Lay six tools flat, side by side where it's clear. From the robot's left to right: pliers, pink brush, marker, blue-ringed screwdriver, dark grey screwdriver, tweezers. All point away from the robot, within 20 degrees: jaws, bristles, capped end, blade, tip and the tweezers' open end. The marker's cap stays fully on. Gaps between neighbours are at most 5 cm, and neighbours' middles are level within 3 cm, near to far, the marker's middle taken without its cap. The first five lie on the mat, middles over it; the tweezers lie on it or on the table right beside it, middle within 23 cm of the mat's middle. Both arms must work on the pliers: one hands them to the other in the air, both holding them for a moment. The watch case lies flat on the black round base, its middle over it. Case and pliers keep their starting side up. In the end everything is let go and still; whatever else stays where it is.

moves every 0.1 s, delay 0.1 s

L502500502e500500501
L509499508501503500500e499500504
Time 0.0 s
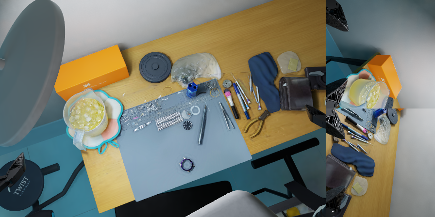C575 R610702317455560566583501556093e595692211 L396700278518556581598498479092e442690174

L519497517501507500500e497501508
L529496526502510500500e495501513
L538495533503513500500e495501516
L548494537503515500500e494501520
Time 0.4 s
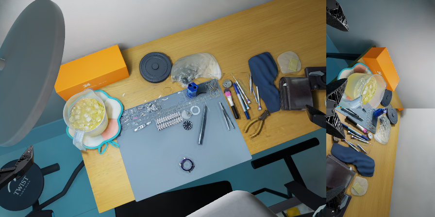C575 R610702317455560566583501556093e595692211 L404699285526554580595498470092e440690178

L557492539503518501500e493501523
L566491540504520502500e493500525
L573491537503522503500e492499527
L579491533503524503500e492498529
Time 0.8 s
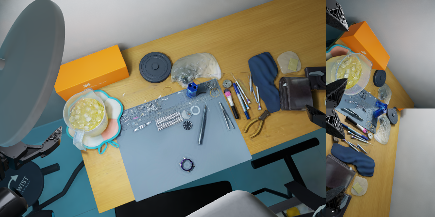C575 R610702317455560566583501556093e595692211 L427696300545551573585502447092e438691187

L583491527503526504500e492497530
L586495519503526505500e492495530
L587498511502526506500e492494529
L586502502501527507500e492492529
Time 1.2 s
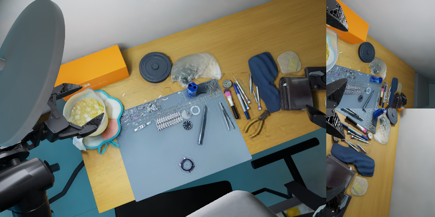C575 R610702317455560566583501556093e595692211 L460693310564552556561509422092e435689198

L583506494501527509500e491491529
L577512486501527510500e492490527
L570518478500526510500e492489525
L561524472499525511500e492489524
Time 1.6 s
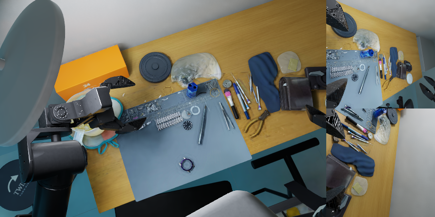C575 R610702317455560566583501556093e595692211 L492696307574560531527515405092e432686209

L552528467499524512500e492488522
L542532464498523512500e492488521
L532535462498521512500e492487519
L522536462497519512500e492488517
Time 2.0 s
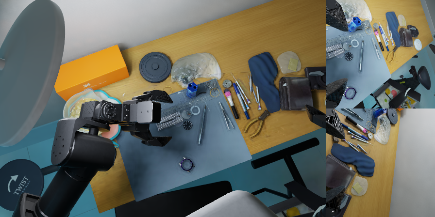C575 R610702317455560566583501556093e595692211 L512707294570571506493515401092e428681218

L514536463497517512500e493488515
L507535465497516512500e493489514
L501533468497514511500e493489511
L496529472497512509500e494490509
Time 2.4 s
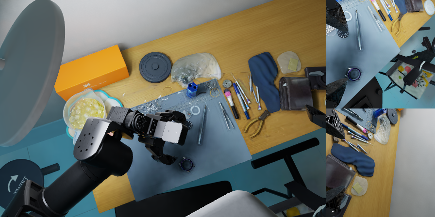C575 R610702317455560566583501556093e595692211 L517720280557581488469508405092e426677223

L494525476497510508500e494492507
L493521481498507507500e496493506
L494515486499505505500e497495504
L495509492499503503500e498497502
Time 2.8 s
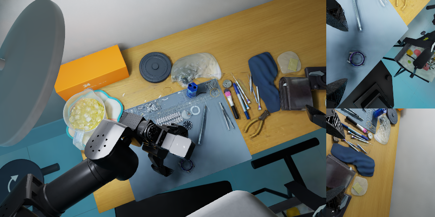C575 R610702317455560566583501556093e595692211 L516728272548586479457502410092e424674226

L498504497e499499501
hold
hold
hold
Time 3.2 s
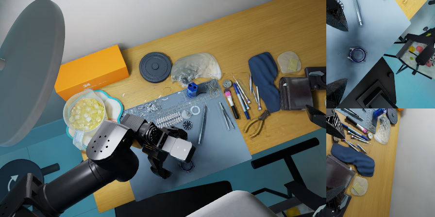C575 R610702317455560566583501556093e595692211 L515731270545586478455500411092e424674226

hold
L507510496500500500464
L514519492500500500464
L515521489499501500468
L511518492499501500484
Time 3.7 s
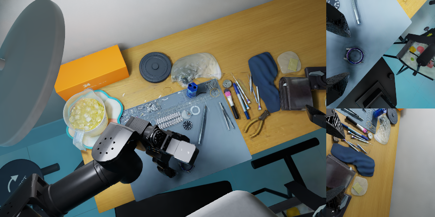C575 R610702317455560566583501556093e595692211 L517734269545587478455501411072e425675226

L506512496
L504508497
L503504498
L502502499
